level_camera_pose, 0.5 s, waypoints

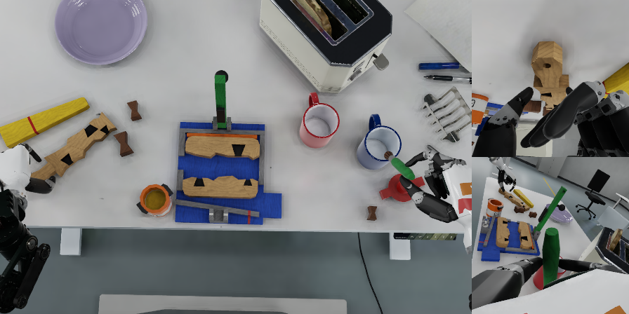R 280 1016 208, -87 26 43, 30 -42 86, 15, tips -49 112 194, -57 151 212, -54 106 159, -75 108 152, -95 111 146. L -383 1227 256, 50 80 33, -61 5 79, 40, tips 34 105 189, 38 178 197, 42 129 142, 58 138 132, 77 145 123. Camera 1260, 0 97 22, 100 0 0
R570754302413526543530458586015t500500500i500500500m500500500r500500500l500500500 L404807314550580533439505579040t500500500i500500500m500500500r500500500l500500500

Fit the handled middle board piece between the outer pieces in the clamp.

R570754302413526543530458586000 L405811314550580533439506579036
